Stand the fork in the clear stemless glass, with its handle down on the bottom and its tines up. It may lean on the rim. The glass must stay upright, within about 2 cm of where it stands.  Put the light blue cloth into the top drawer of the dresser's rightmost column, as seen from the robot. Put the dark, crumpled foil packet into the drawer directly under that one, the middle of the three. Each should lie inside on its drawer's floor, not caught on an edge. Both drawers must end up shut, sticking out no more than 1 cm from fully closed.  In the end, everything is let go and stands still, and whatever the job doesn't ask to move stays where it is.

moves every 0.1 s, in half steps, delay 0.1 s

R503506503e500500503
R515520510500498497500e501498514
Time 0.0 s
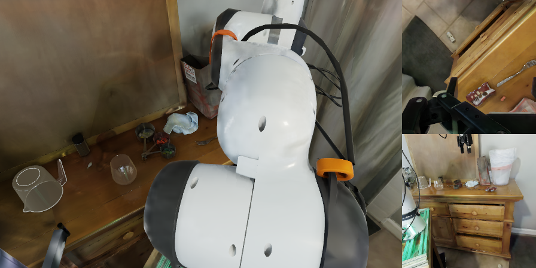C547 R544639399498600505403497524088e515570279

R533546520498496496500e504494529
R557576529496492492500e507492550
R580608535496486489500e512490570
R600638537495480488500e519492589
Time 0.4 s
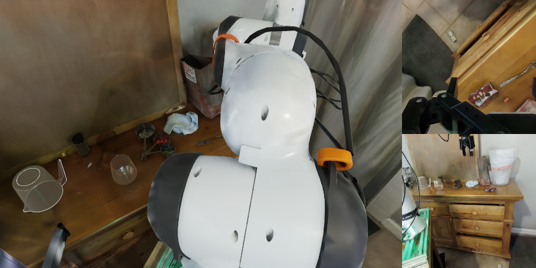C547 R548646401499600504403498523088e516570283

R611662533492476488500e531494604
R616684524491472489500e543498614
R615702513492466491500e558506621
R607718500492462494500e572514623
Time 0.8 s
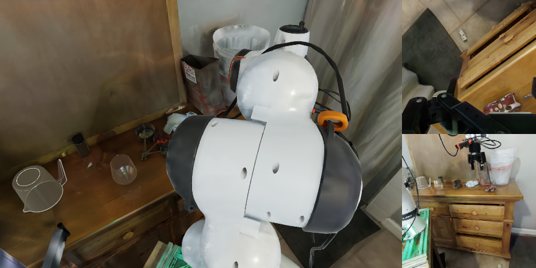C547 R563670405504600501401504512088e520569297

R594728485494458498500e587524620
R575734469496456502500e602536614
R554732457499454507500e616546605
R529726446505452512500e629558589
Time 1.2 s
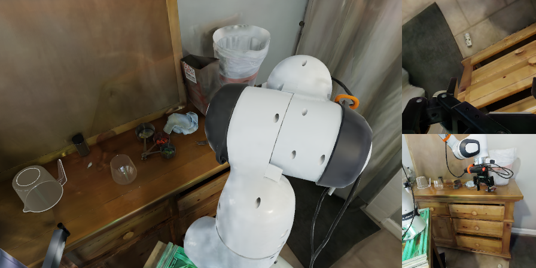C547 R576705402505600499400505493088e533572314

R499712445511452517500e640568573
R470694446519454521500e645578554
R443670453526456522500e645586535
R423642461533460523500e644592518
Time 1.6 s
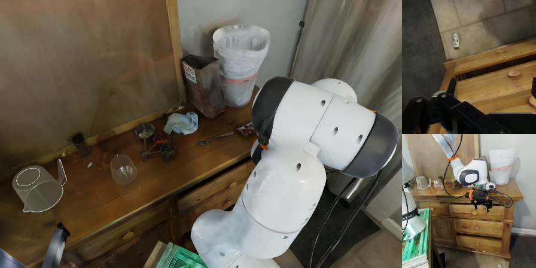C547 R576737392496600504404498471088e552582325

R410612474538466524500e636594502
R403584484542472522500e630596488
R403556497545476522500e619596477
R407532505544482519500e606592466
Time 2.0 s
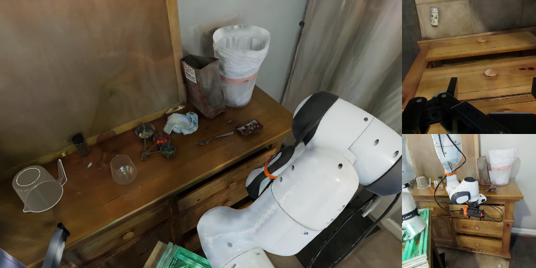C547 R563755386483597519411493455088e571595327

R417512512544488516500e594586459
R431496518541492513500e578578456
R445486516536496510500e563566459
R463484513529498506500e548552464
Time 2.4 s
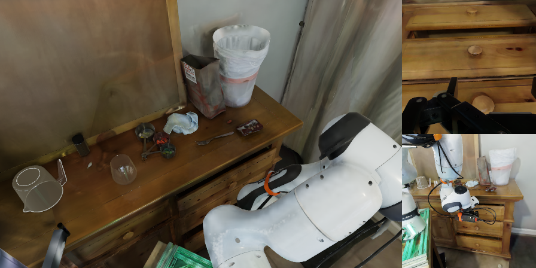C547 R550758388473589537415496448088e584607323

R475484511522498502500e534536471
R488486508514498502500e521520478
R498488506508498499500
R502490504507498498500
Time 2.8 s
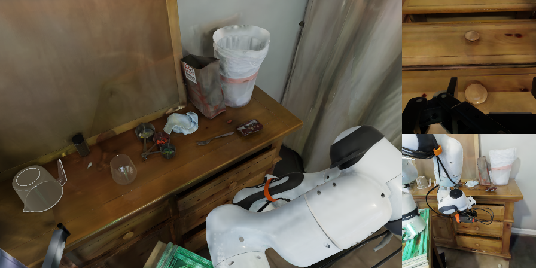C547 R546757389471585544414498448088e588613320

R503490503505498497500
R502490501504498498500
R500492500
R501494498
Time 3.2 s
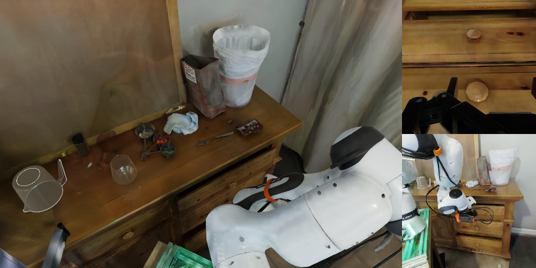C547 R546756389471584546415499448088e589613320

R501496498
hold
hold
hold
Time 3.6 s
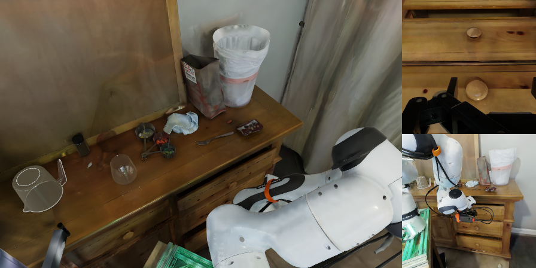C547 R546756389471584546415499448088e589613319

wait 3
R492514525500500500488
R483528548500500500488
R478536560500500500491
R473550576
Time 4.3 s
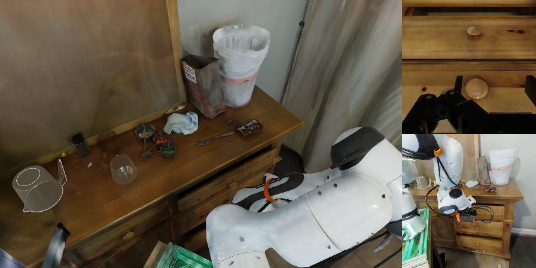C547 R545756391471584546415500447075e589614321

R471558585
R475558580
R477556574
R481550563497506500500
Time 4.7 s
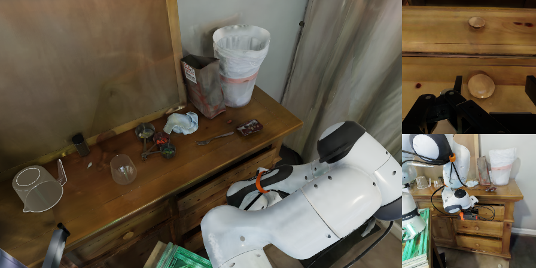C547 R541761402470583546417501445076e587619331

R485544552497508500500
R488540542496508502500
R491534532496508502500e490532534
R492532525496508502500
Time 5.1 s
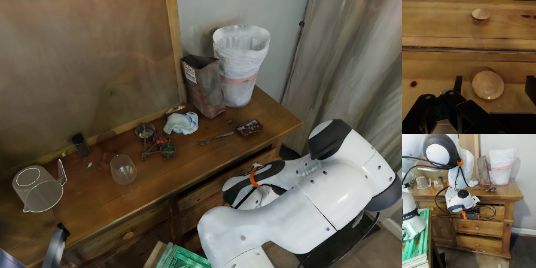C547 R538764409470583547416501445076e585624337

R491528524496506502500
R488524524
R485524524
R485522524
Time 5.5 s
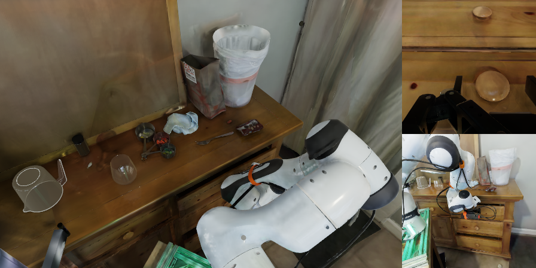C547 R538766411471583547416501446076e584625339

R485522521
R489522517
R493520512
R494520508
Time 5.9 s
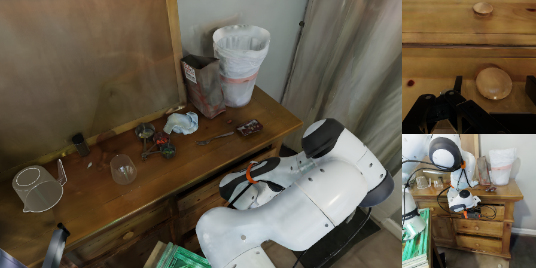C547 R536766413471583547416501446076e583626341

R495520506
R495518506
R495518506
R495516506
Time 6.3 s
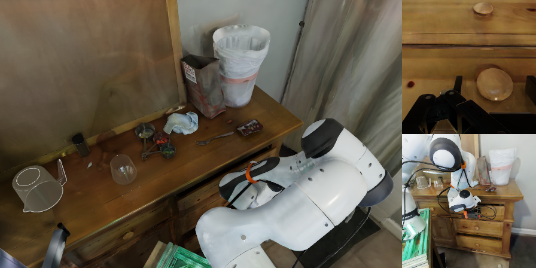C547 R536767414471583547415500447076e583627341

R495512506
R497508503
R501504498
R504502495
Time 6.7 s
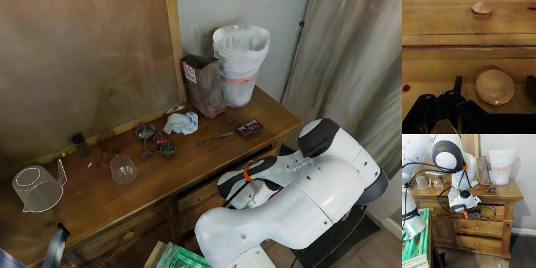C547 R535769415471584546415500447076e582628343

R504500495
R504500495
R503498497
hold
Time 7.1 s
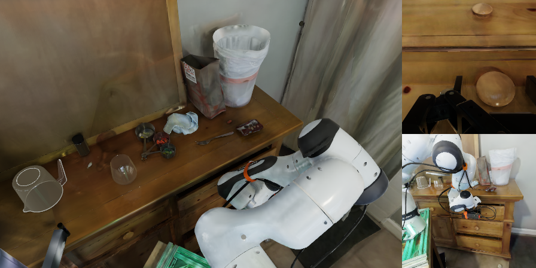C547 R535769415471584546415500448076e582628343

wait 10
R500498497500500500460
R500498497500500500460
R498500496500500500460
R498500496500500500460
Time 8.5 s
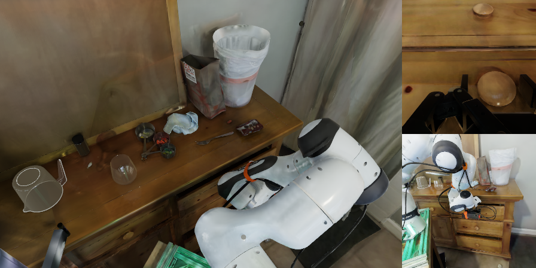C547 R536769415471584546415500448058e582628343

R498500499500500500460
R502498501500500500460
R502498501500500500460
R502498501500500500460
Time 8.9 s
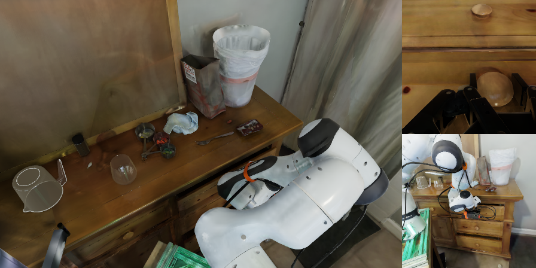C547 R535769414471584546415499447046e582628343

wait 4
R514498480
R526498462
R540498437
R554498417
R556498411
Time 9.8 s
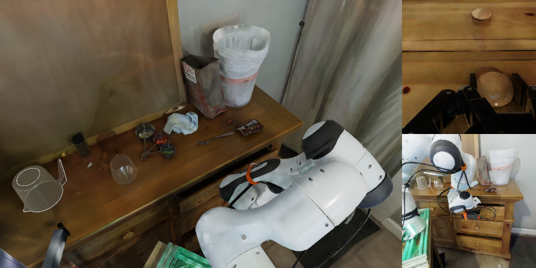C547 R538769411471584546415499447046e585628339

R560498407
R560498407
R560498407
R544498432
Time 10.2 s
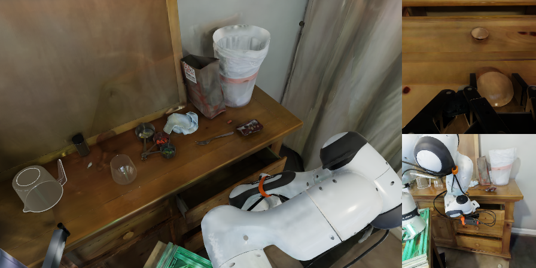C547 R545769398470584546415499447046e591627329

R545498431
R546498429
R551498420
R541498435
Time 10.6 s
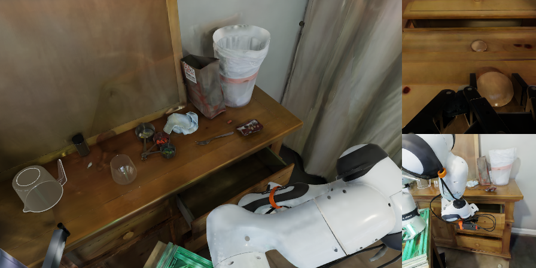C547 R551769388470584546415499447046e595626318

R545498431
R542498434
R541498435
R539498438
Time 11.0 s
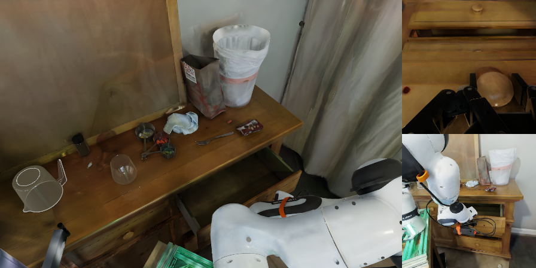C547 R557769379470584546415499447046e597625307

R530498452
R526498459
R523498467
R519498471
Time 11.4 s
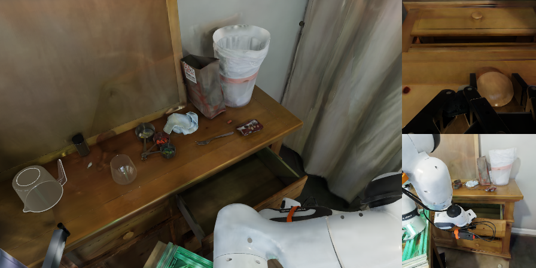C547 R561769372471584546415499447046e598624298

R517498473
R516498474
R516498474
R516498474
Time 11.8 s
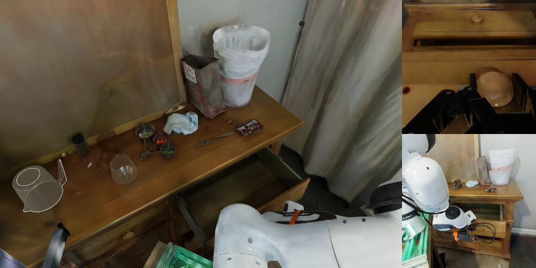C547 R563769370471584546415499447046e598624295

R516498477
R513498482
R513498482
R513498482
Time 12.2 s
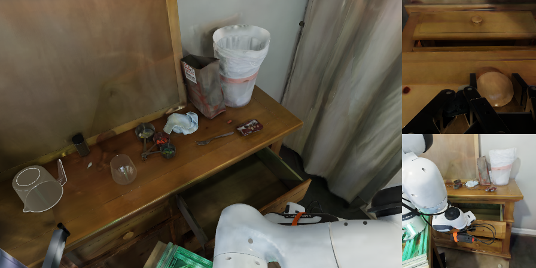C547 R564769369470584546415499447046e598624293

R513498482
R513498482
R513498482
R513498482
R513498482
R513498482500500497516
R513498482500500497516
R513498482500500497516
R510498485501500498511
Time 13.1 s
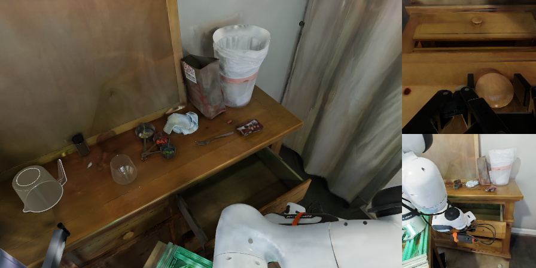C547 R564769368471584546415499448055e598623292

R500498497
R493500505
R491500511
R494502513
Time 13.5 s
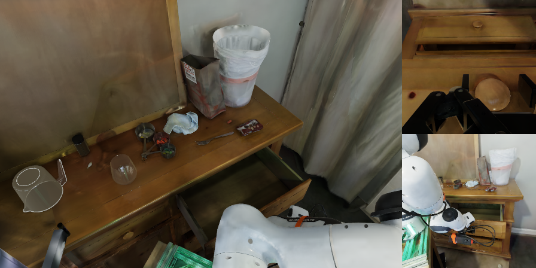C547 R566768365472584546415500448062e598622289

R497502513
R498504512
R498504509
R498506506
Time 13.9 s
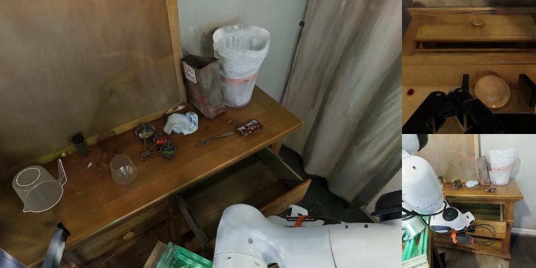C547 R565768366471584546415500447062e598622289

R511464496497502500526
R524422486494502501526
R533390491482510500523
R537372490467520499514
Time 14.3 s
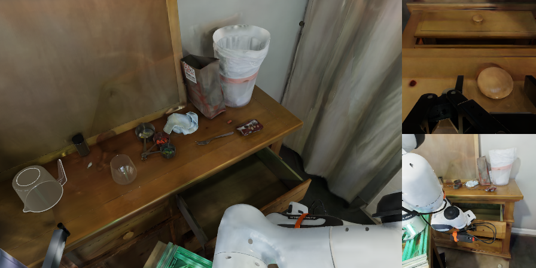C547 R566764368470583547415500447078e596619288

R529372493453526497505
R520376498446528496500
R509386508444532495500
R505396509445536493500
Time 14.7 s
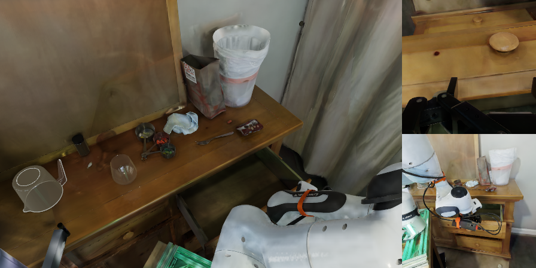C547 R570746374472589536411490456088e584599289

R496410515451542493500
R489420522457548492500
R485430534461552491500
R481434544464554490500
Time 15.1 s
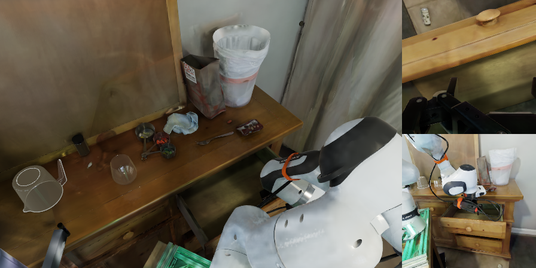C547 R566732381477595521405482475088e566583297

R481436554466554490500
R480434564466556490500
R478434570468556489500
R477432577468556489500
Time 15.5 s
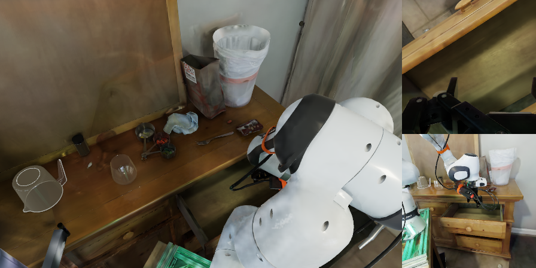C547 R560723389481598510402481501088e552576305

R474434578473552488500e422484550
R471436575476550491500
R480450559482542493500
R475456558485540496500
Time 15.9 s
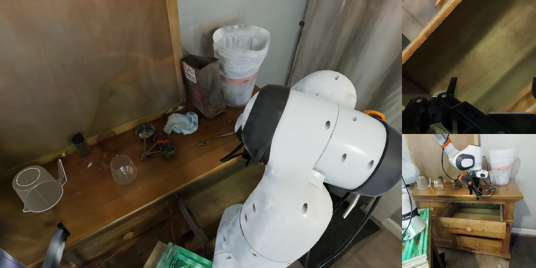C547 R553714400486599500404486524087e543574312

R470460558488540495500
R469466555488536495500
R458468559491536498500
R450472563493536499500
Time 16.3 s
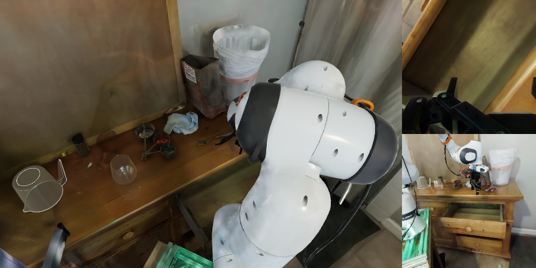C547 R547709408488599497409490540087e542574315

R449474561494536501500
R442478561494534501500
R437482562496534502500
R433484564496534502500
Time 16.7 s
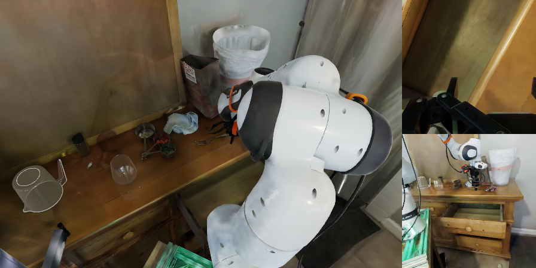C547 R538705417488599496416492553087e543576319

R430486564496532502500
R429488563497532503500
R429490563499532502500
R449494549499526502500
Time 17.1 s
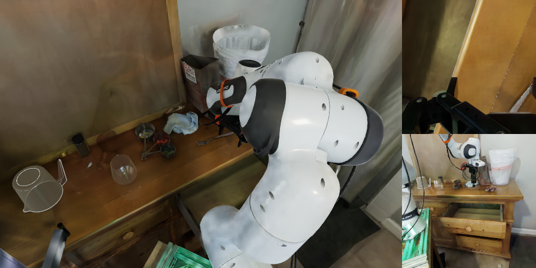C547 R526703425487599498424492564087e544578324

R449494549497526500500
R446494552497528500500
R436492558499530502500
R449494549499524502500
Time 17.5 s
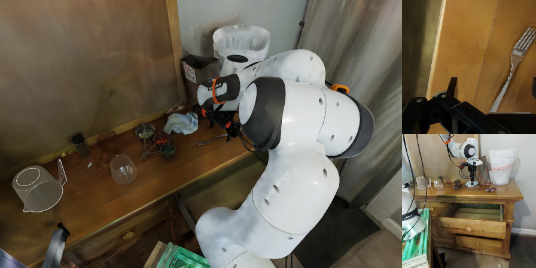C547 R517702432487599500431491572087e544580329

R446494549497524500500
R445494553497528500500
R434494560497530500500
R449496549497524500500
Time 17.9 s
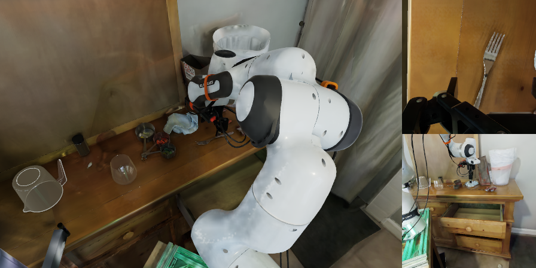C547 R507700439487599501438491578087e544583334

R445496550497524500500
R444496555499528502500
R436496561499530502500
R449498549497524500500
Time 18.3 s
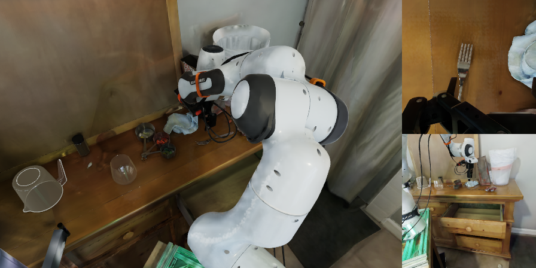C547 R498699445487599503447490584087e542586339

R449500554497526500500
R449500564497528500500
R447500570497530500500
R456502559497526500500
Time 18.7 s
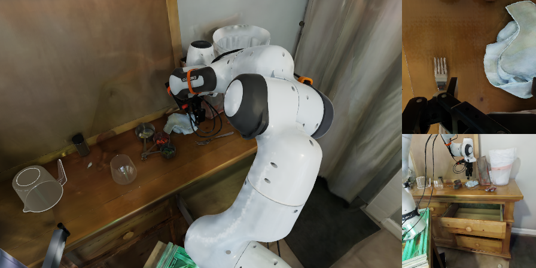C547 R489698452487599505456490589087e539590345

R465506557497524500500
R475508555497524500500
R481508554497522500500
R483508548497520500500
